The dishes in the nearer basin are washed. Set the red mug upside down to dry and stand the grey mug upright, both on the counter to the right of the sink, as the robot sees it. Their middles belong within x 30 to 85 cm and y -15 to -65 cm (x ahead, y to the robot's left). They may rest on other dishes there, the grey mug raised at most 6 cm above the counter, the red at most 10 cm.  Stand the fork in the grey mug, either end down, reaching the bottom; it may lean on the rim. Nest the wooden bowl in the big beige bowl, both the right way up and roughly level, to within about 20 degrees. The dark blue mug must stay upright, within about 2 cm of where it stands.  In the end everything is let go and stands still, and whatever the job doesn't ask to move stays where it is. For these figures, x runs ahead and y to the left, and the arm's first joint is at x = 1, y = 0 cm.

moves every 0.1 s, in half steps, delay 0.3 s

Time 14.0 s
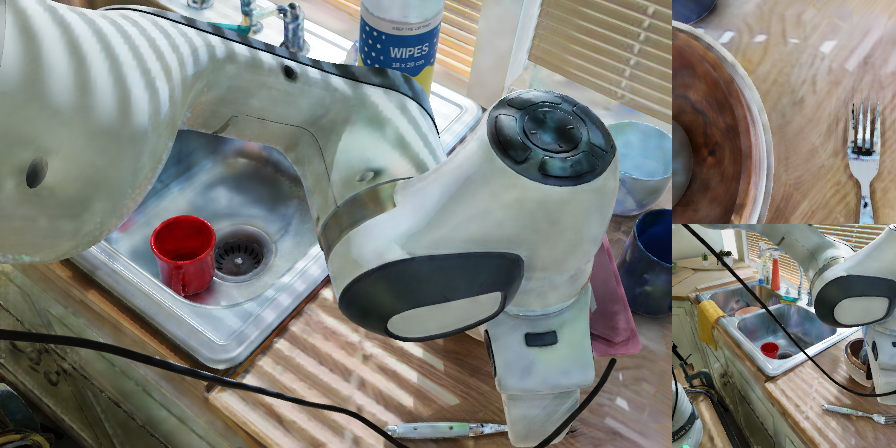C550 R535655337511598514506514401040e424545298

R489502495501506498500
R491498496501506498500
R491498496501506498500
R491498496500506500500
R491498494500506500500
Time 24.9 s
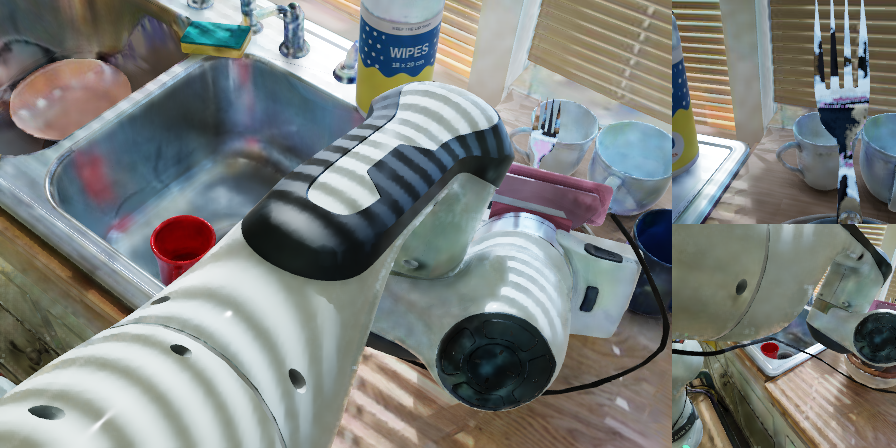C550 R547642377528553580595500467014e452565261

hold
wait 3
R502496501502500501514
R502496501502500501512
R502496501502500501508
hold
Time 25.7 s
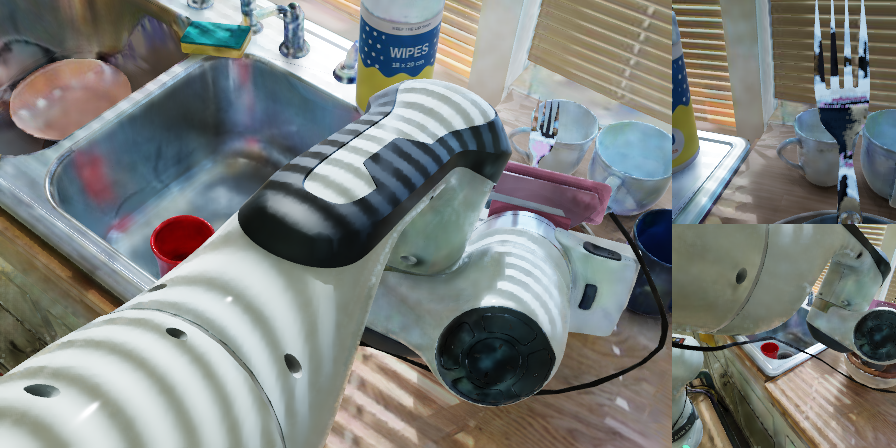C550 R547642378528554580595500467015e451564262

hold
hold
R498496493
R497490489
R491478477
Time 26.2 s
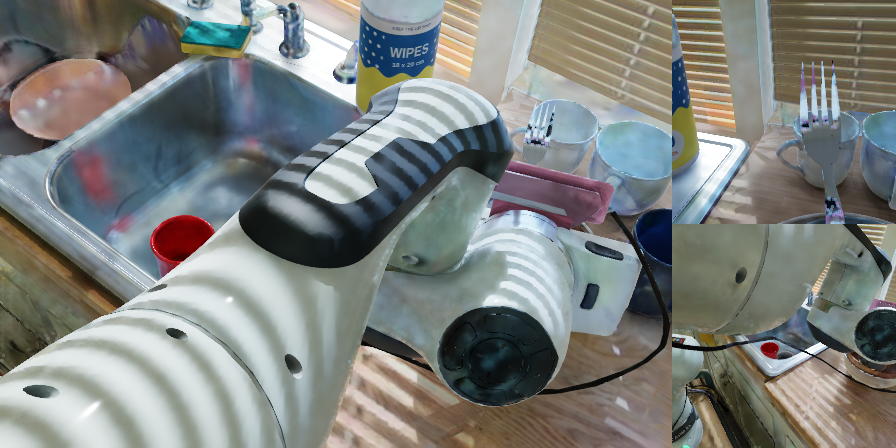C550 R547642378527554580595500467025e451564262

R486470467
R471464459496496499500
R456464454492492500500
R425474470483480502500
R401486491474468504500
R370508524462452505500
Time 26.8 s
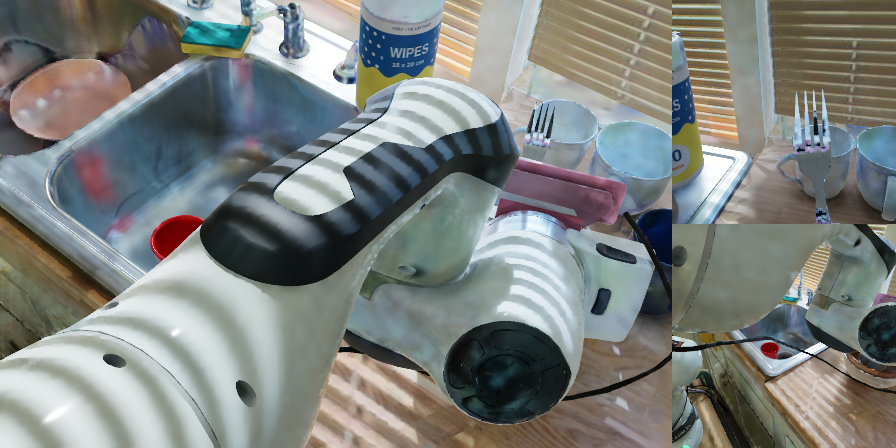C550 R546635373527551582595501469025e445562259

R351524550453440504500
R350542569451434500500
R359552575450434495500
R367566581452432487505
R375572585453430484505
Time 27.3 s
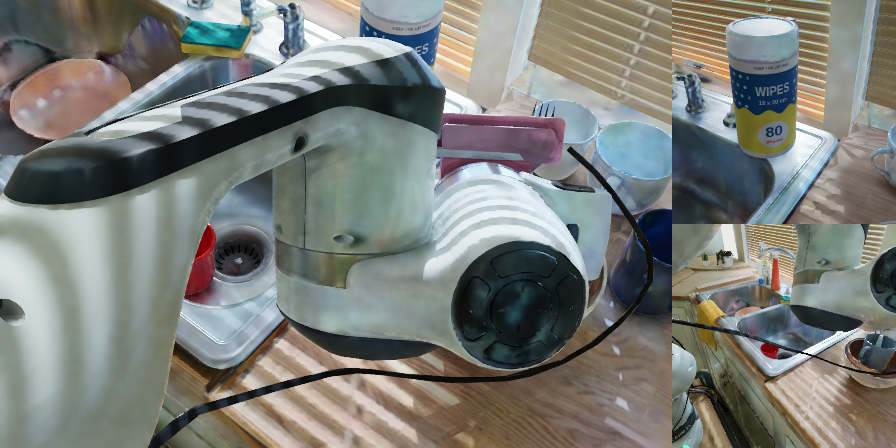C550 R524628375502563578600500498025e430555262

R378576594454428478506
R381578601455424474500
R382580606456420472505
R384582606458420471500
R391580602458422471500
